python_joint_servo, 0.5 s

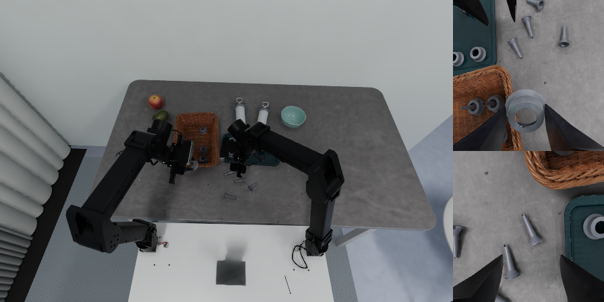R joints 43 108 88 -55 -7 -40, 293 -10 109, 9 27 -96, 99 -13 6, 48. L joints -16 71 65 -61 28 81, 241 153 191, 19 -53 -82, -95 12 -29, 31. Camera -185 22 953, 54 0 -84, 2 -100 1
right.servo_j([0.744, 1.880, 1.541, -0.953, -0.124, -0.695])
right.gripper.move(0.048)
left.servo_j([-0.279, 1.245, 1.137, -1.071, 0.491, 1.419])
left.gripper.move(0.031)

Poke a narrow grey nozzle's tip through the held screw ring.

right.servo_j([0.843, 2.315, 2.083, -1.421, 0.164, -1.013])
left.servo_j([-0.281, 1.244, 1.140, -1.073, 0.491, 1.422])
left.gripper.move(0.000)
